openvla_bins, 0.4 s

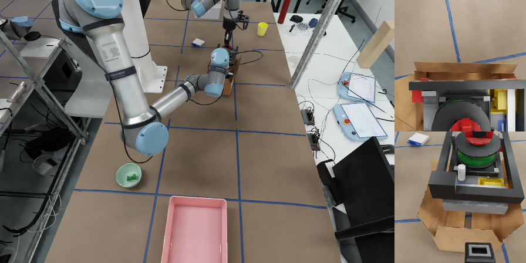R 133 -303 1190, 13 2 99, 98 15 -13, 31. L 174 -498 1239, 0 57 82, -25 80 -55, 11. Camera 1010, 0 -57 -82

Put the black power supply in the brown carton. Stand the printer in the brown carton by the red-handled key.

128 128 128 128 129 128 0 128 128 128 128 128 129 0
